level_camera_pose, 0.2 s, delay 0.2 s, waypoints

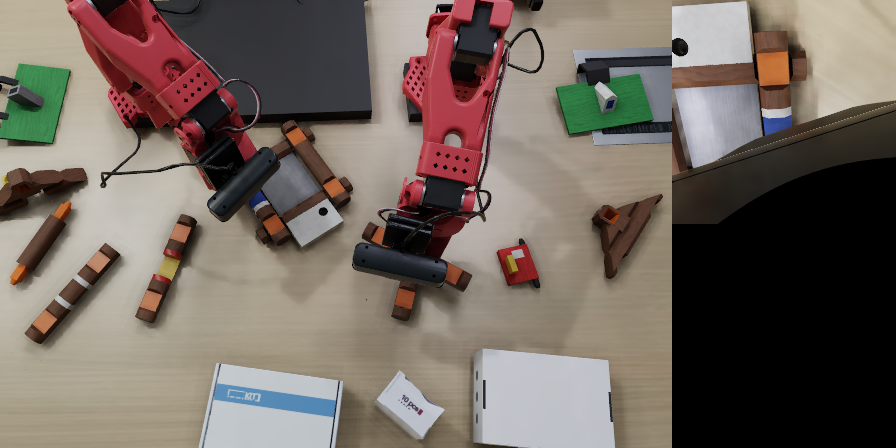R -117 623 291, 2 100 -3, -86 0 -50, 29. L 86 607 192, 0 100 0, 51 0 86, 19. Camera 641, -1 93 36, 100 1 0
R471656323502600497414500450029 L521652298500600500551500586019

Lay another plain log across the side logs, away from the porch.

R471656323502600497413500450029 L521652298500600498551502586009
